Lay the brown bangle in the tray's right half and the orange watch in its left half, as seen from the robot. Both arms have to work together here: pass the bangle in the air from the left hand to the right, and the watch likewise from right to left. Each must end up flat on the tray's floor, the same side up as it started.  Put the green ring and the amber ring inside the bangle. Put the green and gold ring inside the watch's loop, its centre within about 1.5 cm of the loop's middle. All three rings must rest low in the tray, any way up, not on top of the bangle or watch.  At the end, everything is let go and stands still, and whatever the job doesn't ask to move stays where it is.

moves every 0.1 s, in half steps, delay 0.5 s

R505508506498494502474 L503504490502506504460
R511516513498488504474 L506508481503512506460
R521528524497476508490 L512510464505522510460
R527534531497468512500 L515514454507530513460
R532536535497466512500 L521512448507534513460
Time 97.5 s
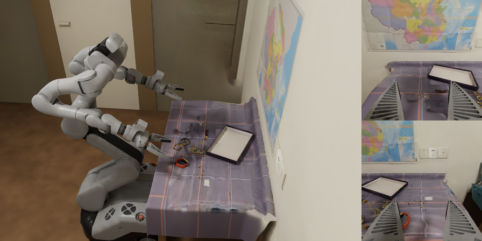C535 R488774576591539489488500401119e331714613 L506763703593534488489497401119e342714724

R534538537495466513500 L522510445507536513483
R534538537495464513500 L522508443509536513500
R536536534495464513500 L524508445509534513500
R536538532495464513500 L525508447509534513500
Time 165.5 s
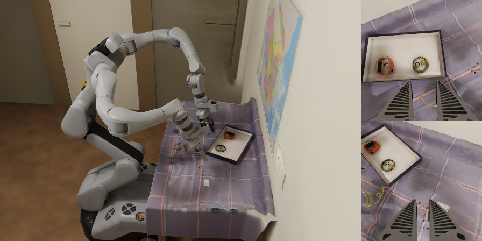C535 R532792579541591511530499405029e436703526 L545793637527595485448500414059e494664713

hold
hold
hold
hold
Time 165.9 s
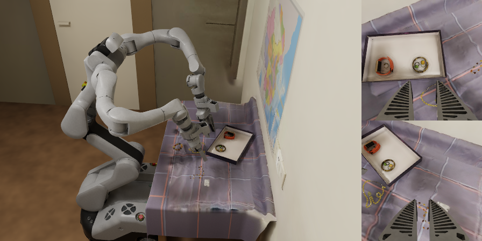C535 R532792579541591511530499405029e436703526 L545793637527595485449500414059e494664713

done
